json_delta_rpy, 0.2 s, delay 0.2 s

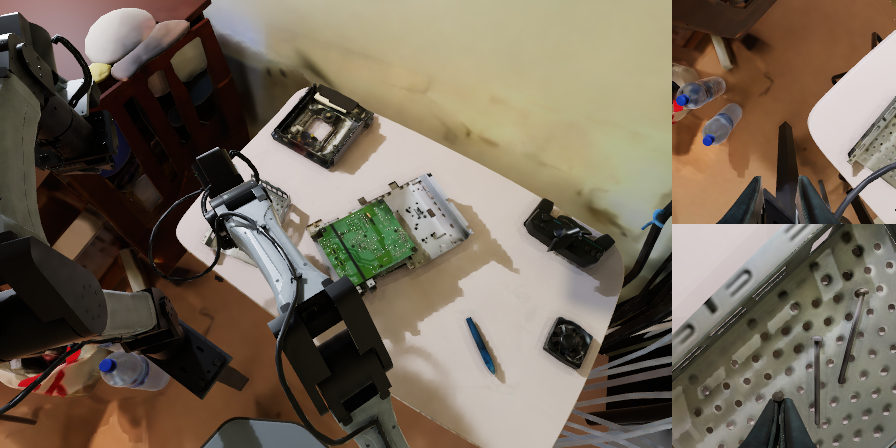R 239 269 27, 18 33 -93, 88 -48 0, 3. L 155 431 211, 13 14 -98, 74 -68 0, 18. Camera 34 -71 789, 36 23 -90, 54 -84 0

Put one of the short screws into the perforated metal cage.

{"right": {"position": {"x": -0.2, "y": 0.1, "z": 0.3}, "rotation": {"roll": -0.2, "pitch": 0.0, "yaw": 0.0}, "grip": 0.00}}
